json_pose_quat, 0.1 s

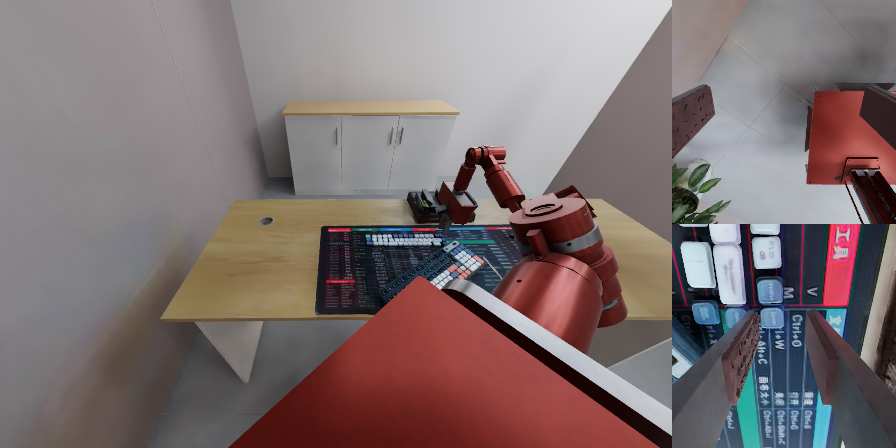R 338 -790 36, 1 0 -100, 77 -64 0, 28. L 445 412 78, -2 0 -100, 0 -100 0, 94. Base. Head -40 40. Camera 93 -36 631, 59 -49 -64, -65 -76 0
{"right": {"position": [0.338, -0.790, 0.036], "rotation": [0.001, 0.904, 0.427, 0.004], "gripper": 0.028}, "left": {"position": [0.445, 0.412, 0.078], "rotation": [0.002, 1.000, 0.000, -0.008], "gripper": 0.094}, "base": [0.000, 0.000, 0.000], "head": [-0.696, 0.697]}

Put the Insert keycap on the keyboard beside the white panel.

{"right": {"position": [0.339, -0.791, 0.035]}, "left": {"rotation": [0.003, 1.000, 0.000, -0.008]}, "base": [0.000, 0.000, 0.001], "head": [-0.695, 0.696]}
